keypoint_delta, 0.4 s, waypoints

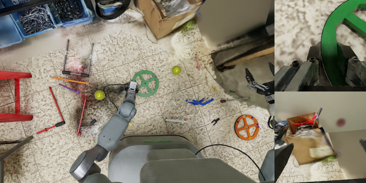R 540 568 135, -23 25 94, 97 -3 25, 101. L 70 1094 127, 16 73 67, 98 -3 -20, 23. Camera 1105, 9 100 5, 100 -9 0

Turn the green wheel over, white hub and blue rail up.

R471528502525502500446536480 L501488500477501505521499495
